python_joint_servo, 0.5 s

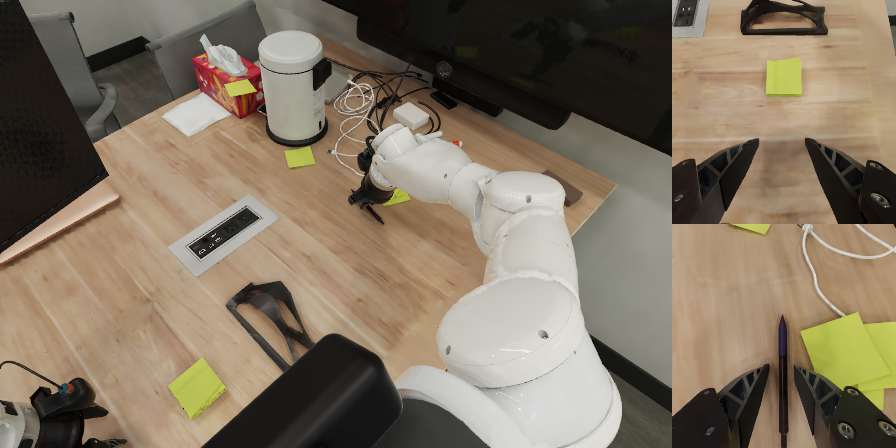R joints -44 -29 30 -50 74 47 6, 480 -546 15, 37 -6 -93, -17 -98 0, 28. L joints 44 -34 -31 -103 -6 36 -69, 380 144 102, 0 -39 -92, -100 0 0, 56. Camera 9 12 815, 46 -44 -77, -69 -73 0
right.servo_j([-0.772, -0.509, 0.532, -0.881, 1.290, 0.812, 0.098])
right.gripper.move(0.028)
left.servo_j([0.761, -0.589, -0.545, -1.798, -0.097, 0.632, -1.206])
left.gripper.move(0.056)

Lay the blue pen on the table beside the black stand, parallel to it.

right.servo_j([-0.778, -0.509, 0.536, -0.885, 1.303, 0.814, 0.079])
right.gripper.move(0.000)
